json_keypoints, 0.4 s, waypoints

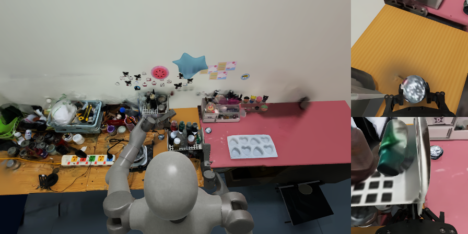R 394 -155 78, 87 4 -50, 5 -100 0, 3. L 597 29 49, 38 -59 -72, -85 -53 -1, 36. Camera -87 -15 1191, 56 2 -83, 0 -100 -3
{"right": {"points": [289.8, -159.8, 138.4, 393.0, -143.1, 78.5, 394.2, -166.2, 78.5]}, "left": {"points": [552.1, 99.6, 134.7, 573.8, 14.3, 48.5, 621.1, 43.9, 49.2]}}

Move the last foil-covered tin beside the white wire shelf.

{"right": {"points": [289.9, -159.7, 138.4, 393.1, -144.7, 78.3, 394.1, -164.7, 78.3]}, "left": {"points": [519.6, 109.1, 127.4, 575.9, 42.1, 41.4, 604.1, 84.2, 42.1]}}
